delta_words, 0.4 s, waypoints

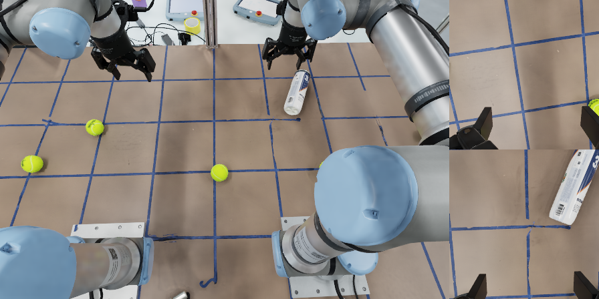R 193 574 577, 0 100 1, 100 0 2, 87. L -254 528 485, 5 100 5, 99 -4 -10, 88. Camera 888, 1 90 44, 100 -1 0

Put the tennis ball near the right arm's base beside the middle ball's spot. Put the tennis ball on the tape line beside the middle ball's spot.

L left 85 down 85 away 46 tipnear 1 ccw 16
